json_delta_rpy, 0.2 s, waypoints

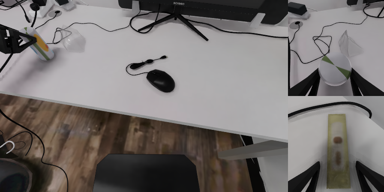R 599 -662 16, 40 -52 -76, -79 -62 0, 65. L 613 431 99, 76 -37 -53, -44 -90 0, 52. Base. Camera 219 25 388, 50 -1 -87, 1 -100 1

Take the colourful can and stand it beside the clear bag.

{"right": {"position": {"x": -1.3, "y": -0.2, "z": -2.2}, "rotation": {"roll": 0.2, "pitch": 0.1, "yaw": -0.2}}, "left": {"grip": 0.11}}
